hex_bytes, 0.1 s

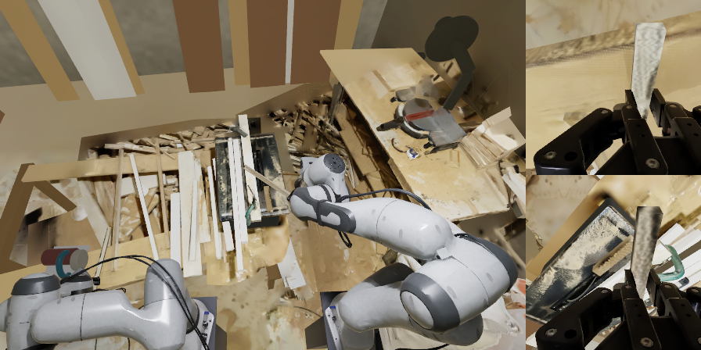R 121 1003 549, -26 94 20, -63 -1 -78, 17. L -800 1438 328, -1 92 39, -100 0 -4, 20. Camera 1461, 0 84 54, 100 0 0

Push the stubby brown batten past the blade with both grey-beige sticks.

8747A882A7F18237EFFFD800800800800800800FFF
